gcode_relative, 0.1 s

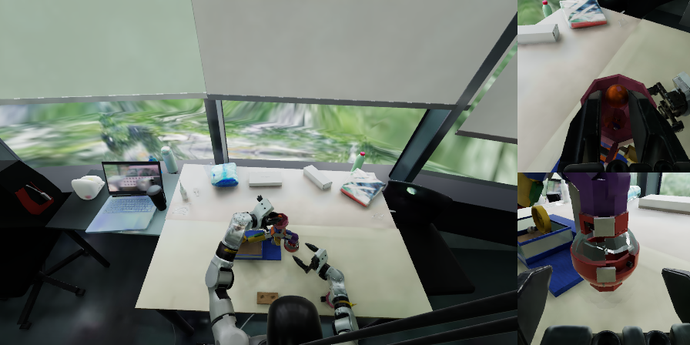R 392 -92 66, 66 74 -7, 74 -67 -6, 81. L 416 18 281, 46 -79 -41, -87 -50 1, 17. Camera -73 66 1016, 70 4 -71, 6 -100 0

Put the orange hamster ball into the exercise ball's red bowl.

T1 G91 G1 X0.0 Y0.0 Z0.0 A0.0 B0.0 C0.0 S81.6
T2 G91 G1 X-0.1 Y-0.2 Z1.7 A0.0 B0.0 C0.0 S0.0
